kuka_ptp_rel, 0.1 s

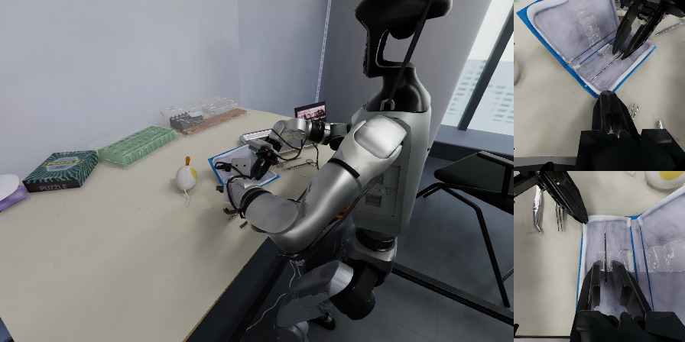R joints -43 -19 24 7 -6 44 60, 316 -3 13, 20 68 -70, 96 -29 0, 16. L joints -34 58 -40 -4 -41 22 -31, 303 83 12, 38 -70 -60, -88 -48 0, 0. Camera -26 552 442, 44 -73 -53, -86 -52 0

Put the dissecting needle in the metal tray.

R: PTP_REL {A1 -0.01, A2 0.02, A3 0.11, A4 0.28, A5 0.12, A6 0.26, A7 0.29}
R: GRIP(12.9)
L: PTP_REL {A1 -0.05, A2 -0.03, A3 -0.01, A4 0.07, A5 0.02, A6 0.00, A7 -0.04}
